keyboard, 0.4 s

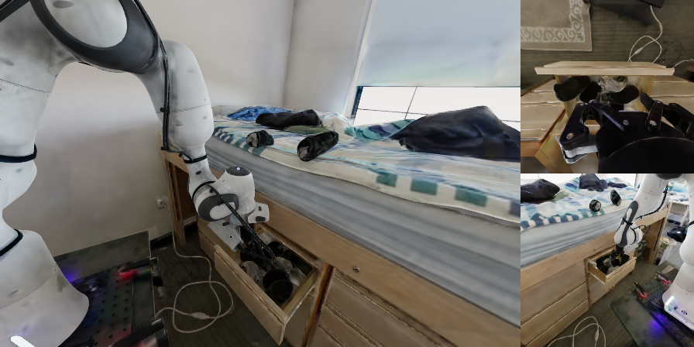R -22 534 496, 8 99 8, -71 0 70, 88. Camera 120, 2 39 92, 100 -6 0

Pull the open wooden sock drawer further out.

> d1 f50
